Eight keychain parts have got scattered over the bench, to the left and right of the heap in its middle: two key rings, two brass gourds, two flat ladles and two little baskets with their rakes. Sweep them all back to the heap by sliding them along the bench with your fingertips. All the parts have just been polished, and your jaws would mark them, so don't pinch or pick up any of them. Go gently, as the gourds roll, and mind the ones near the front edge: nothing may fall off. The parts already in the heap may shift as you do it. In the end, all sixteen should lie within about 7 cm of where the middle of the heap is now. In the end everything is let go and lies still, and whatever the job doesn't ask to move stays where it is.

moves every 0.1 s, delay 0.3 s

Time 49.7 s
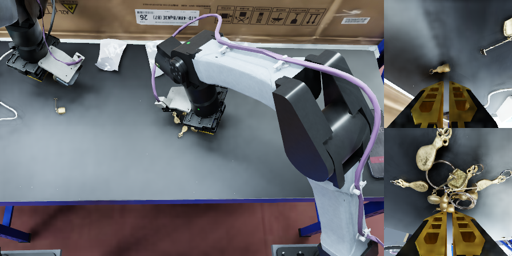C566 R523676325524597495534497594004 L425674356489599504464500407005

R521459508502493499515 L508510495
R532463513502492498515 L510510493
R544473517502492497509 L516510491
R553479518501493496500 L521509489
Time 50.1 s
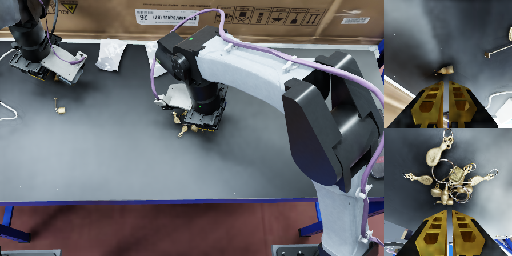C566 R523673325522597497530496595004 L426674356489599505466501406005

R554484518501492495491 L526509488
R548486521503491497491 L529507487
R545487524505490498495 L534506483
R545487526506490498500 L539505480498499497500
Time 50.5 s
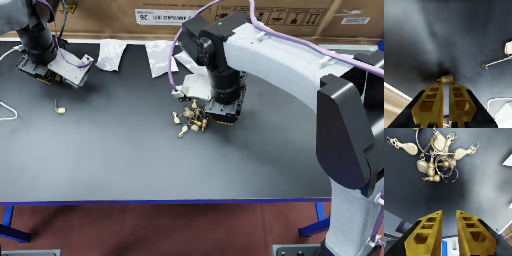C566 R533666329521598499524496597017 L429676355488599505466500406005

R545485527506491499500 L541502479497499496500
R545486527506491499500 L541502479497498496500
R546487527506490498500 L540502479497497495500
R546489526506490498500 L539502478496497496500
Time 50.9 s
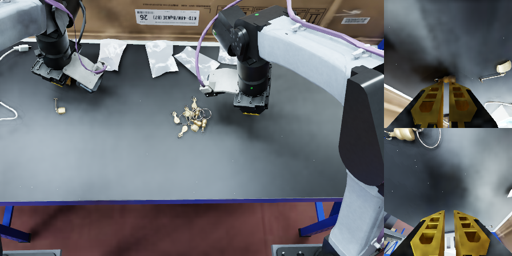C566 R547665334522598500518496598011 L437676353485599507466501406005

R546490526506490498500 L538502478496497496500
R546490526506490498500 L537501478496497496500
R547489526506490498500 L536502479496497497500
R547488526506490498500 L535502480496497498500
